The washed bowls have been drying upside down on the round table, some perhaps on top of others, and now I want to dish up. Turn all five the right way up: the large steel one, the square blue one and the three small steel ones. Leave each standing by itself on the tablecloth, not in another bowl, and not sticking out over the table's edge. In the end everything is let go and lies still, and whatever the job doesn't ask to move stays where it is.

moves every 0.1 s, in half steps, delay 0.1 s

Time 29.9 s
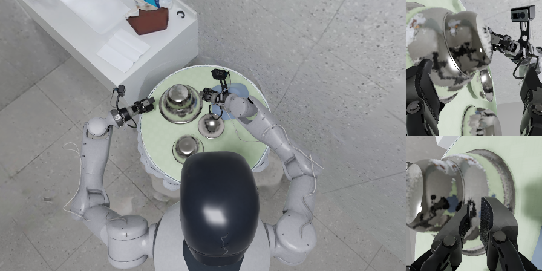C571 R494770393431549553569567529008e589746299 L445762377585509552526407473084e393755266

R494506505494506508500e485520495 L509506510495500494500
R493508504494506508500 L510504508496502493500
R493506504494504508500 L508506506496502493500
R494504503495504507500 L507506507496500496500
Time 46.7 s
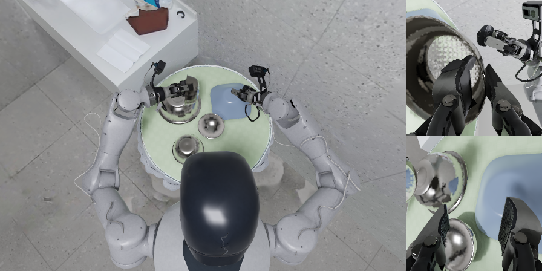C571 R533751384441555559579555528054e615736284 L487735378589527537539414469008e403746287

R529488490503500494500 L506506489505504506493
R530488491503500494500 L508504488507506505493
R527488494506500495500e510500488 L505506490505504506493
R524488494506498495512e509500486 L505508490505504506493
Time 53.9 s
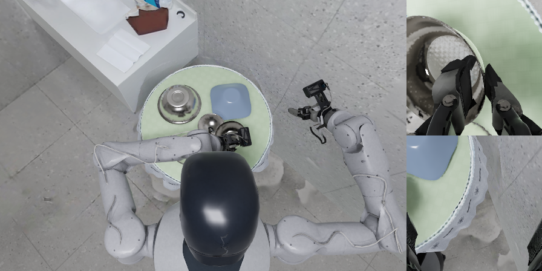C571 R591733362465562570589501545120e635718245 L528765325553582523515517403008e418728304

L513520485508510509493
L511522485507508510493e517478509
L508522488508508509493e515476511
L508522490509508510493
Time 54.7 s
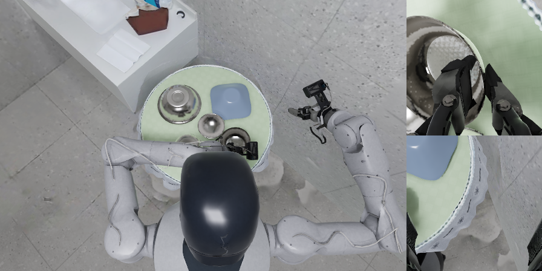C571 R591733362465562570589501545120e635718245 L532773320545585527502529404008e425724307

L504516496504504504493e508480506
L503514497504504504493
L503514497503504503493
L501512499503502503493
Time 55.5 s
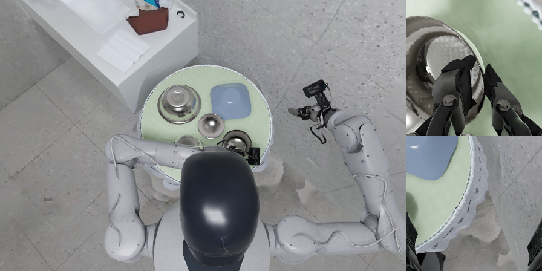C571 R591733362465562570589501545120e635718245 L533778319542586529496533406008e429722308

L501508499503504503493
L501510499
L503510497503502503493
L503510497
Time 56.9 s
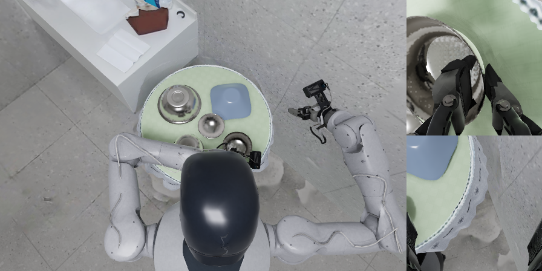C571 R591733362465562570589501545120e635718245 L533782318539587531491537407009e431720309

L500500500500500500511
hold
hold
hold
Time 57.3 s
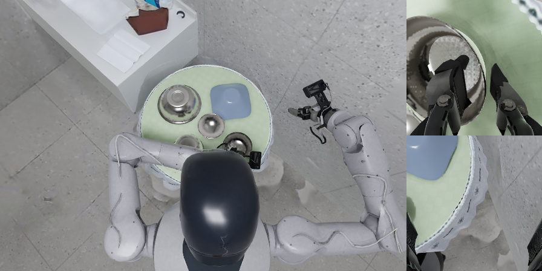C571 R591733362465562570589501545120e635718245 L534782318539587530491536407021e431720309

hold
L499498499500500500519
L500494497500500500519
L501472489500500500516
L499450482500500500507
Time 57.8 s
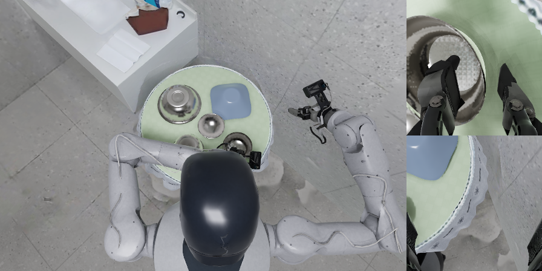C571 R591733362465562570589501545120e635718245 L533781318539587530491536407039e431720309

L501436483501502499511
L502436487501502499509
L500434492500500500514e501450501
L500434492500500500510e500442500
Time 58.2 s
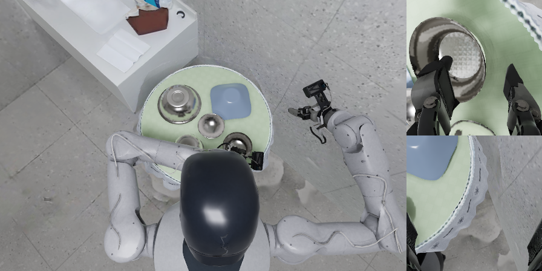C571 R591733362465562570589501545120e635718245 L533770315539587530491535407052e432715309

L501458499504500499506
L501486499
hold
hold
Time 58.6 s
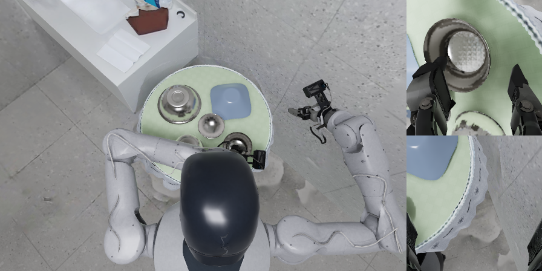C571 R591733362465562570589501545120e635718245 L533763314539587531492536407060e432708309

hold
L487502504500500506515
L477502510499500511515
L472500514499500514509
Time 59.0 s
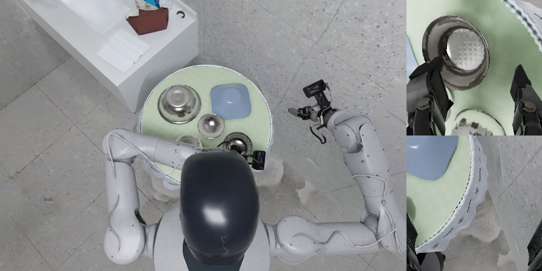C571 R591733362465562570589501545120e635718245 L532763314537588530490536407069e432707309

L471500519499498514500e497450494
L472500517499498514500e496442493
L475498520502498511500
L475500514501498510516
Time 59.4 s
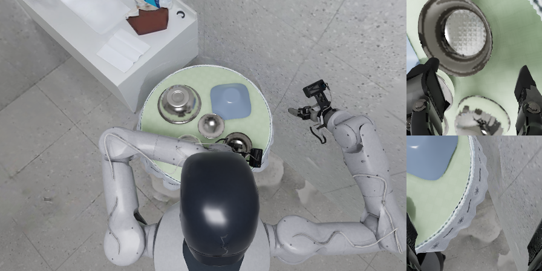C571 R591733362465562570589501545120e635718245 L527764316529591529487534407074e432701309

L472502514498498510516e493464493
L470500517498498510510e493456490
L468496521502498511500
L471498519502498511500
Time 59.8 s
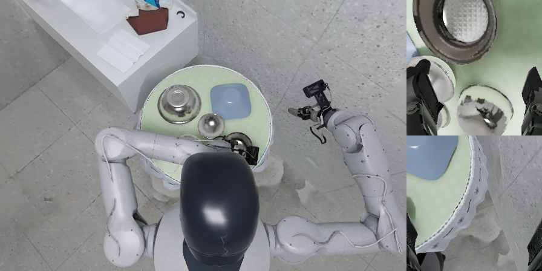C571 R591733362465562570589501545120e635718245 L521764318521593529485533407089e431694307

L471500516499498511500
L474500516498498510500e499462487
L474500516500498508516e501454486
L469498520502498511516
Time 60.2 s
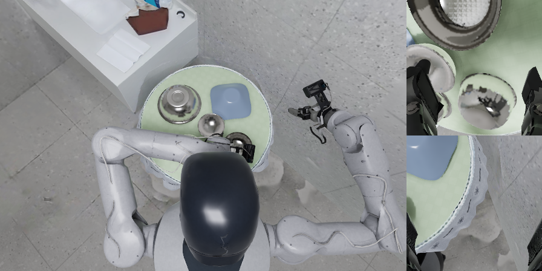C571 R591733362465562570589501545120e635718245 L516764321514595529483531406092e431690306

L470500517501498513510
L471500516499498511500
L474500513500498508500e503466486
L477500513500498508500e505460485
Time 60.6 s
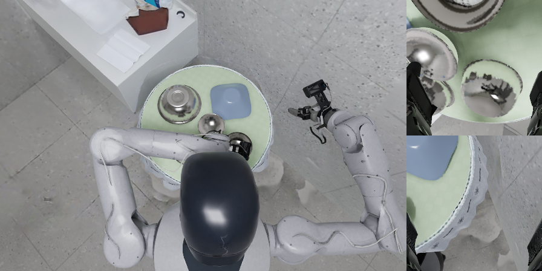C571 R591733362465562570589501545120e635718245 L510764323506596529482529406104e431685304

L477498516502498509500
L483500511501500507500
L488500505
L490500507498498504516e509472486
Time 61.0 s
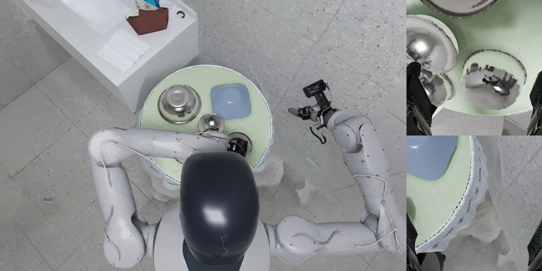C571 R591733362465562570589501545120e635718245 L507764325501596529480529406104e431680302

L485500508498498507516e513466485
L484496512502500509510
L487500506
L488500505500500506500
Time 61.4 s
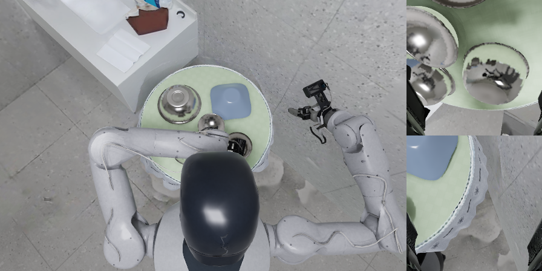C571 R591733362465562570589501545120e635718245 L504764327497596529480528406120e433676300

L488500505e512478489
L491500505498498504500e515474487
L488498508501498507500
L491498508
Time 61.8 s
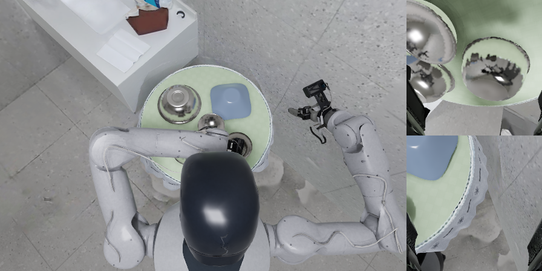C571 R591733362465562570589501545120e635718245 L502764327494596528479527406120e435674299

L491500505498500504500
L488500505500500506500
L490500507e512480489
L491500505501500504500e515478487
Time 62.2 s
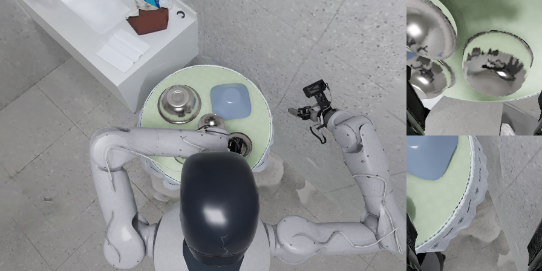C571 R591733362465562570589501545120e635718245 L500764328491595528479526406120e436673298

L490498507500500506500
L493500504498500504500
L494500503
Le506492495
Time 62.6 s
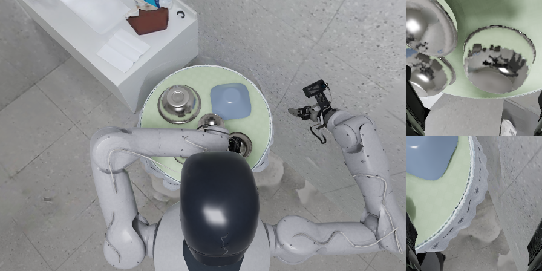C571 R591733362465562570589501545120e635718245 L499764329488595528478525406120e437670297

Le506492495
hold
hold
hold
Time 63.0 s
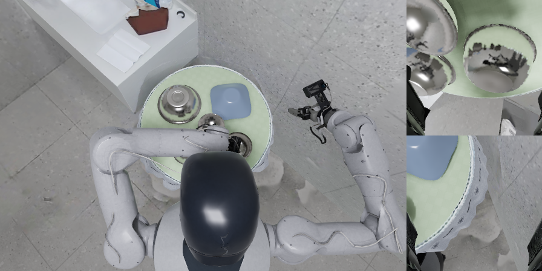C571 R591733362465562570589501545120e635718245 L498764329488595528478525406120e438669296

L501512499500500497484
L501524499499502493484
L499532499496502493490
L496532501496500493500
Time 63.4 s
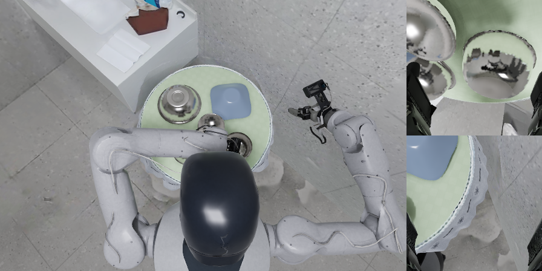C571 R591733362465562570589501545120e635718245 L499766329490595529477526406106e437670297

L497522500
L497520500499500493484
L501526501499502490484
L497532500498500491490
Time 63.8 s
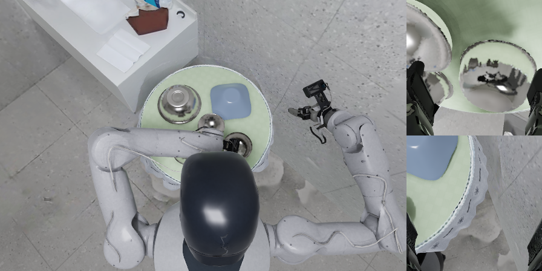C571 R591733362465562570589501545120e635718245 L499772329496596527478526406095e435673299

L496532498497500494500
L497520500
L497520500497500494485e483524511
L501526501498502491485e477530513
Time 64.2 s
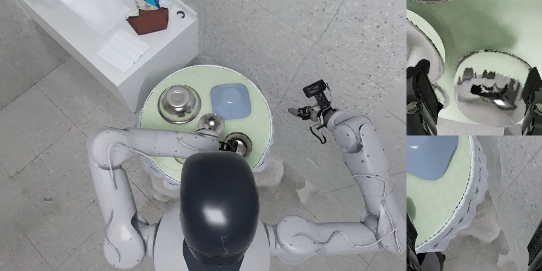C571 R591733362465562570589501545120e635718245 L499777329500597526478525406087e432676300

L500532497498500491490
L500530497498500491500
L497520500
L484508504
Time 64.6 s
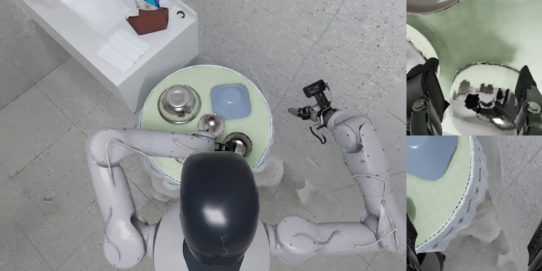C571 R591733362465562570589501545120e635718245 L499782329506597525478525406075e429680302

L474500505
L469500504
L470498506500496500500
L470496509500494500500
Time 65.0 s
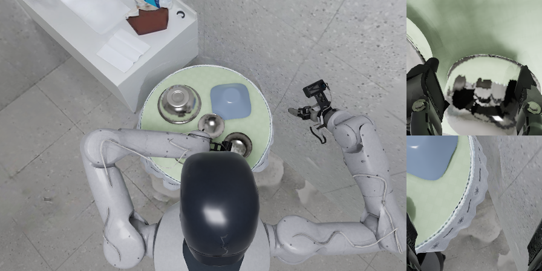C571 R591733362465562570589501545120e635718245 L495783329506597524478525406075e425681301

L470496511500494500500e468510494
L470496511500492500500e468512494
L480500505500494497500
L479500503501494499500
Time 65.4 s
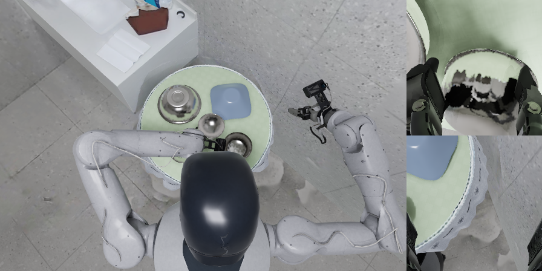C571 R591733362465562570589501545120e635718245 L489782331505597525482525405075e420682300

L471500504500494500500
L467498506500492500500
L469498507500492500500
L469498507500492500500
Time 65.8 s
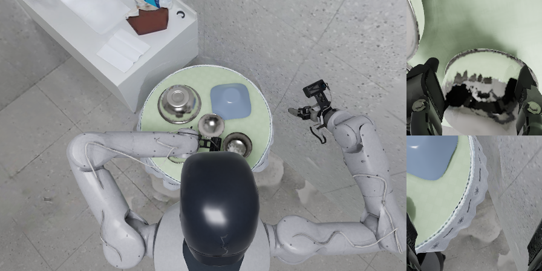C571 R591733362465562570589501545120e635718245 L484782332504597525486525404075e416682298

L474498507
L474498505500494500500
L471498504500492500500
L467498506501490501500e472512490
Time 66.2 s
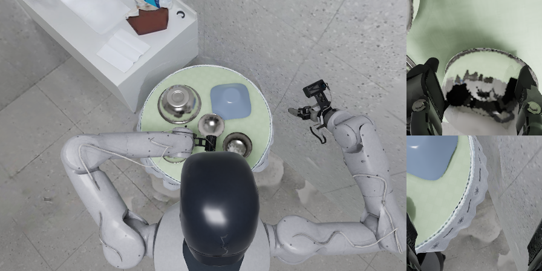C571 R591733362465562570589501545120e635718245 L479782332503597525490525404075e412682296

L467500506501490501500e469514490
L472500502499490499500
L476500500499490499500
L473500500500490500500
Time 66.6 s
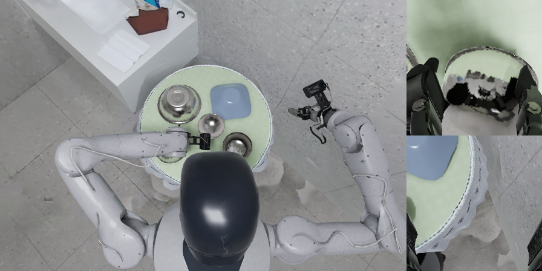C571 R591733362465562570589501545120e635718245 L473782333501597525496525403075e407684294

L469500501500488500500
L467500503500486500500
L472500502500488500500
L474500502500490500500
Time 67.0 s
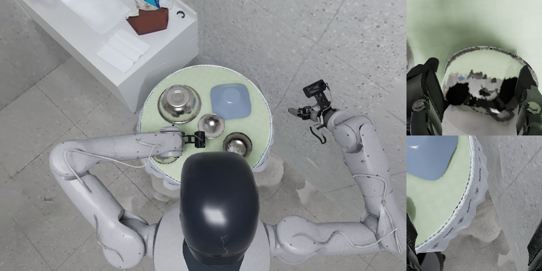C571 R591733362465562570589501545120e635718245 L468782333499597525504525403075e403684292

L476500500500490500500
L482500501500492500500e482512492
L483500499500492500500e482512492
L486500499501492499500
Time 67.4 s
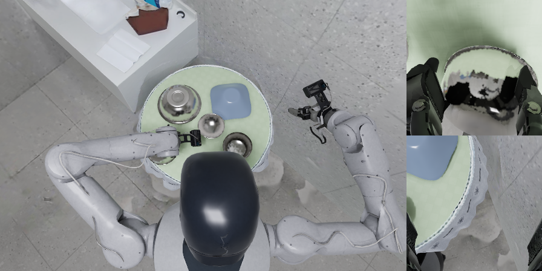C571 R591733362465562570589501545120e635718245 L464782333498597525509525404075e401685290

L486500499500494500500
L485500498500494500500
L485500498
L486500499500496500500
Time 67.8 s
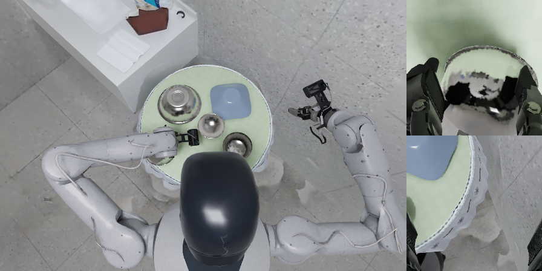C571 R591733362465562570589501545120e635718245 L461782333497597525513526404075e398686289

L487500501500494500500
L487500501
L486500499500494500500
L487500498
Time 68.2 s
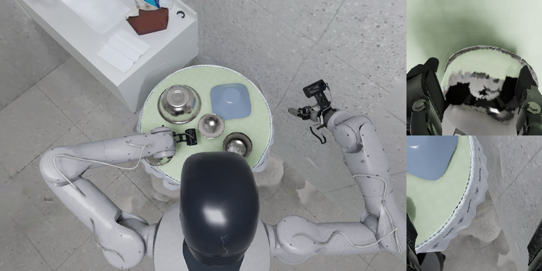C571 R591733362465562570589501545120e635718245 L459782333496597525516526405075e397686288

L487500498500496500500
L487500501500494500500
L487500501500494500500
L487500501
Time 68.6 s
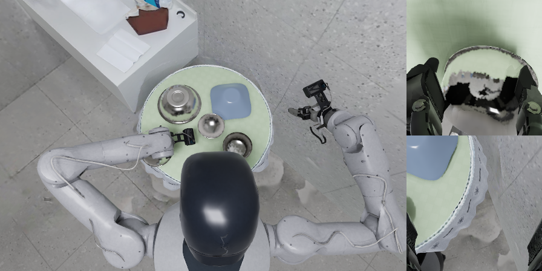C571 R591733362465562570589501545120e635718245 L457782332496597525518526405075e396686287

L486500499500494500500
L492500500
hold
hold
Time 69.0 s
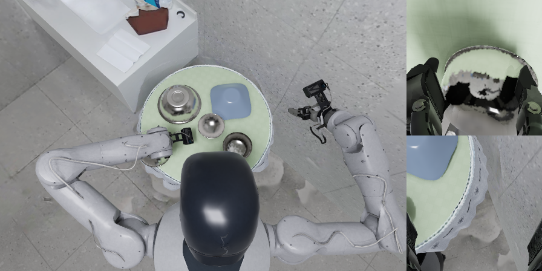C571 R591733362465562570589501545120e635718245 L455782332495597525521526406075e395686286

hold
L504462502
L514424503
L515430511498494486500
L507460507494486473500
